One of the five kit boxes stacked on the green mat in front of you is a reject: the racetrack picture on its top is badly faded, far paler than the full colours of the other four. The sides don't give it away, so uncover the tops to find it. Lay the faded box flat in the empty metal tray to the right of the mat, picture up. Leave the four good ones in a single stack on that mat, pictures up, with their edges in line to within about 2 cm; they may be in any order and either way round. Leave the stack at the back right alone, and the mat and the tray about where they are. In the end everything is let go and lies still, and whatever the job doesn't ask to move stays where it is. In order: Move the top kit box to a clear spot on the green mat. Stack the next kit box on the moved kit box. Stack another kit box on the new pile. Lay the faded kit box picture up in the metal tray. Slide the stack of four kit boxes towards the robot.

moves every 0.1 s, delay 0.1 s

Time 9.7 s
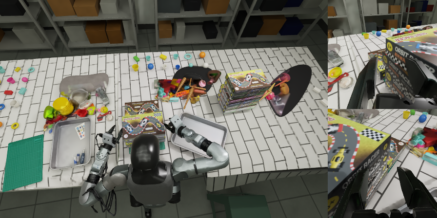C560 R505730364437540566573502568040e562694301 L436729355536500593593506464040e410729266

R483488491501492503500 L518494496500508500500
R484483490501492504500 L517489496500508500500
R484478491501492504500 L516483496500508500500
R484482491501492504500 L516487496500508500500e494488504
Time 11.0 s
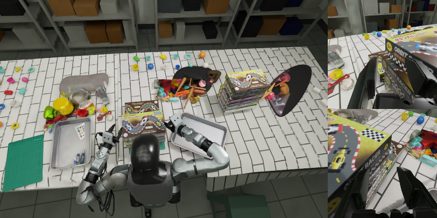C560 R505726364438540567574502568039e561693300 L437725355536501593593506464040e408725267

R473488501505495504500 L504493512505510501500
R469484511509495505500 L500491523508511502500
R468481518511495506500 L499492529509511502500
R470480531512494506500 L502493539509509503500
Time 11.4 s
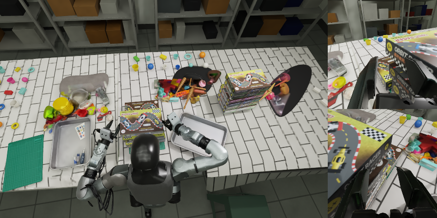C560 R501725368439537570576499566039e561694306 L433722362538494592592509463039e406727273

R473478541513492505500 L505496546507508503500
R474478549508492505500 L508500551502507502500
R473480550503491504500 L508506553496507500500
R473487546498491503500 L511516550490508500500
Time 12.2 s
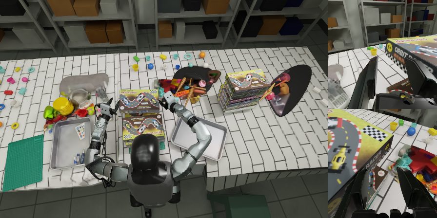C560 R497728402441539570577500564039e546701329 L430722396539493592592507462039e408730307

R473519504500490505500 L519542508495507501500
R474525494502490505500 L520541499499508501500
R474524488504490505500 L521539494501508501500
R473516485505490505500 L521529492502508501500
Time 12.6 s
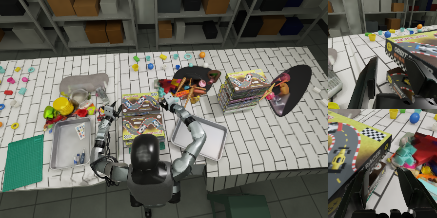C560 R498742405441542568577504564039e542707333 L430740399539501592592504461039e412735309

R472509486505490504500 L520519494503508501500
R471503488504490504500 L520514496503509501500e511514502
R471504489503490504500 L519514498502508501500e512513504
R470497491503490505500e493510502 L518505499502508501500
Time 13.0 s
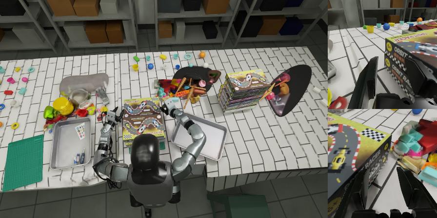C560 R499750403441541569577503564039e543713332 L431750397539501592592504461039e415740308

R470493491503490504500e494507503 L519501499501508501500
R471493489501490503500 L519501499500508501500
R471493489501490503500 L520501499499508500500
R471493489501490503500 L520501499499508500500
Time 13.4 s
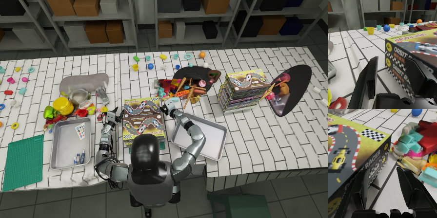C560 R498751403440539570577503564039e543715332 L430750397539499592592506461039e416742308

R471493489501490503500 L520501499499508500500
R471493489501490503500 L520501499499508500500
R471493489501490503500 L520501499499508500500
R490495495500495501500 L505500498498504501500
R510496501500499498500 L490500498497499502500
R509490498498496496500 L489497488495500501500
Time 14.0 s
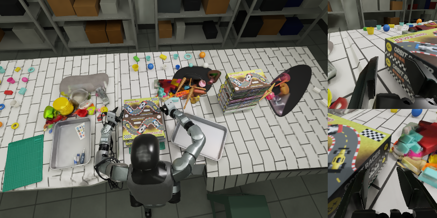C560 R499751403440540569576503565039e543714331 L430751396540500592591506460039e415741307

R509482498498495494500 L489491482495499499500
R510481486499496496500 L494479470498500497500
R510486472 L499477461500502496500
R510488453501498502500 L506475452503502496500
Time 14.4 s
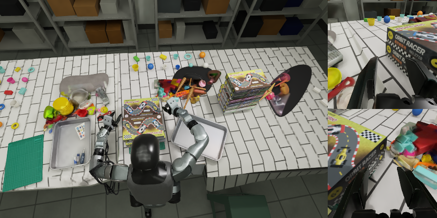C560 R504747400440544566574501567040e547710328 L426752387540509591592503460040e410738298

R507486441502499504500 L511470450507502495500
R501481433503499506500 L514466452508502496500e500489451
R495479431503498505500 L514464455508502498500e505488453
R490481441503497504500 L513468464507502500500
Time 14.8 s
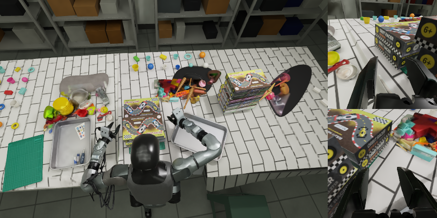C560 R511744380442544569577502564040e559703314 L427748367541507591591497459040e407733280

R489485451502498504500 L513475471505502501500
R490491471502498503500 L509481486505501500500
R493496486 L505489495503501501500
R495499496 L502494501
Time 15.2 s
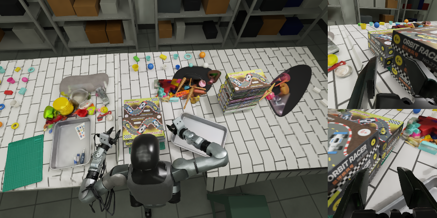C560 R509739365440540569577504564040e562697303 L431741357542503591591498458040e409729269

R498500498 L500497501
R498500498
hold
hold
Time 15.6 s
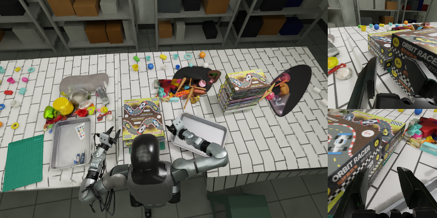C560 R508739365439539569576504565040e562697303 L431740357542502591591499458040e409729269

hold
hold
R492499499 L509500501
R483499498500499500500 L517500501
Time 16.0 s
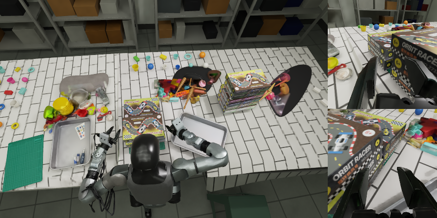C560 R508739365439539569576503565040e562698304 L431740358542502591591500458040e409729269

R475497492500495502500 L525499498501504499500
R473493488500492504500 L527498496501507499500
R481490490500493504500 L519495496501507499500
R483487490500493504500 L518492496501508500500
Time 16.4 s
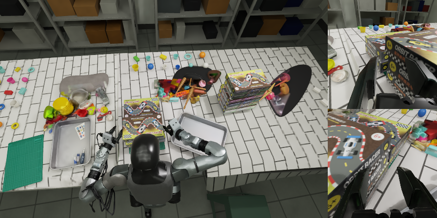C560 R503739364439539569575502566040e562699306 L434739358541501591591500459040e409730270

R483482490500492505500 L517486495501508500500
R482477491500492505500 L516481496501507499500
R482481491500492505500 L516486496501507499500
R482487490499493505500 L515492496501507499500
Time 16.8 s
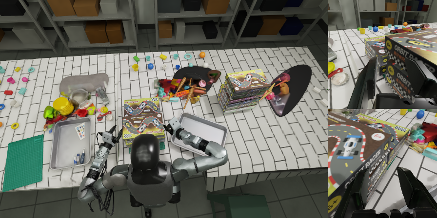C560 R504736365440539570576500565039e562697305 L435736358541501591591501459040e408728270

R482492490499492505500 L515496495501507499500
R482492490499492505500 L515496495501507499500
R482491491500492505500 L515496495501507499500
R482491491500492506500 L515496496501507499500
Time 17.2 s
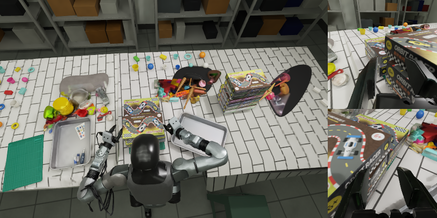C560 R504735364440540569576501565039e562697304 L435735358541501591591501459040e408728270

R482491491500492506500 L515496496501507499500
R482491491500492506500 L515496496501508499500
R480490501500492506500 L513495506501507499500
R478489512500492506500 L512494516501507499500
R474488529501492505500 L508496532500507498500
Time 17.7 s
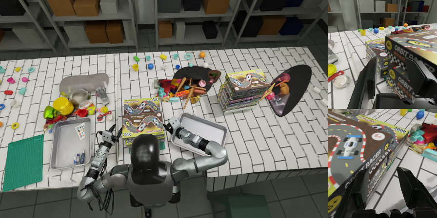C560 R503735366440540569576501565039e561697306 L435734360541500591591502459039e407728273

R471487540501491505500 L506499542499507498500
R468487548500492506500 L504502551498507497500
R467486550499493507500 L504509554495508497500
R467486548499493507500 L506515551493509498500
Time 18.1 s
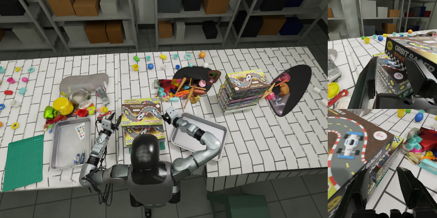C560 R500736383440541568575500566039e556702318 L432729378540495592592502460039e405730289

R469485545500493507500 L510520547492510498500
R472490533502493507500 L514527534494510500500e518516539
R473493523504492507500 L517530523496509501500e519516528
R474496509505491507500 L518531509497509501500
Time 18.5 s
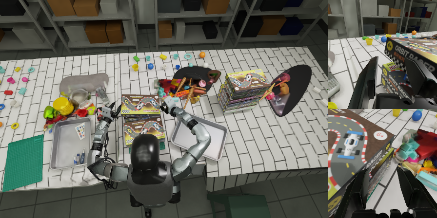C560 R498740399441544568576503565039e547706329 L430733395541498591591498459039e410734306

R474499501504491507500 L519525502499509501500
R474495494503491506500 L521512499501509500500
R474494492501492505500 L522502498502509499500
R474494490500491504500 L522500498501509499500
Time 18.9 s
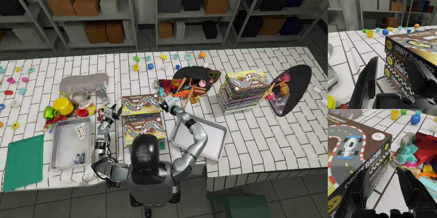C560 R498741403440540569576502565039e544709331 L429742397541501591591499459039e413737308

R475494490500492504500 L522500498500509499500
R474493490500491505500 L522500498500509499500
R474493490500491505500 L523500498500509499500
R475493490500492504500 L522499498500509499500
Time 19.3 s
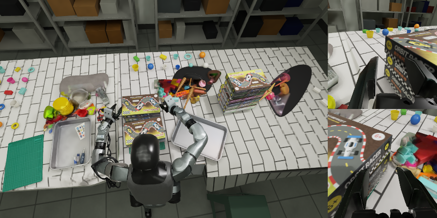C560 R498741403439539569576502565039e544709331 L429742397541500591591499459039e413737308

R475493490500492504500 L523499498500509499500
R474494489500492504500 L523500498500509499500
R474493489500491504500 L523499498500509499500
R475493489500491504500 L522499498500509499500
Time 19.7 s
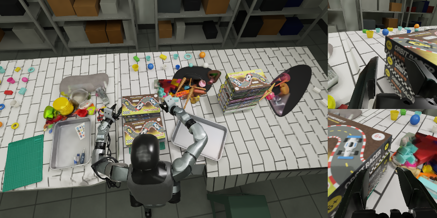C560 R498741403440539570576502565039e544709331 L429742397541500591591499459039e413737308

R475493489499491505500 L522500498500509499500
R492495494499496502500 L507499498500505500500
R510498499499502500500 L491498498499502501500
R512500491499500500500 L489501487498500501500
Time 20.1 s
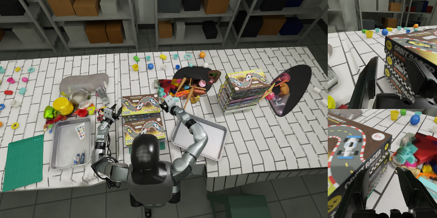C560 R498741403440539569576502565039e545709331 L429742397543501590590499457039e412737307

R513502484 L487503477499497500500
R514503471501498500500 L495498461501495499500
R512504462501495501500 L502494452503494498500
R508506452502494501500 L511493444504493498500
